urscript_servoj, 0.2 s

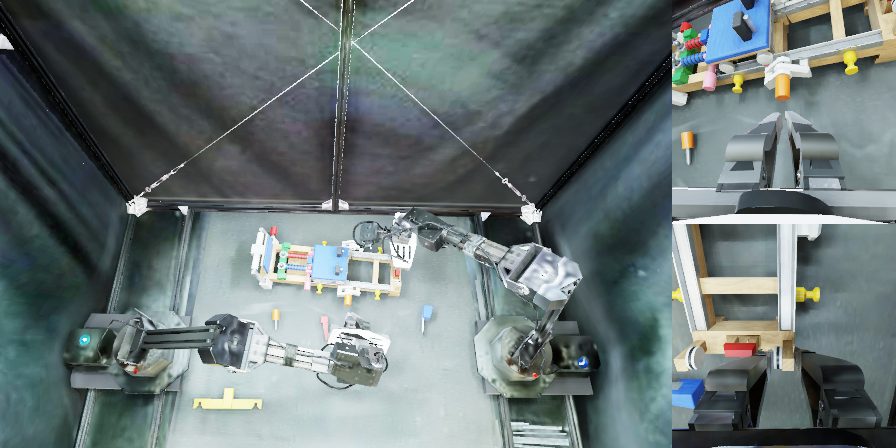R joints -42 13 15 2 60 -37, 258 -175 74, 0 1 -100, 100 -9 0, 17. L joints -7 50 -33 42 94 90, 87 -42 74, 71 19 -68, -8 -94 -34, 2. Camera -215 28 1236, 44 -2 -90, 1 -100 3
servoj([-0.7400, 0.2322, 0.2605, 0.0265, 1.0511, -0.6416]) # right
rq_move(185) # right
servoj([-0.1217, 0.8776, -0.5748, 0.7387, 1.6386, 1.5697]) # left
rq_move(247) # left

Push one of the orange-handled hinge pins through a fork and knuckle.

rq_move(251) # right
servoj([-0.1274, 0.8784, -0.5736, 0.7369, 1.6386, 1.5679]) # left
rq_move(251) # left
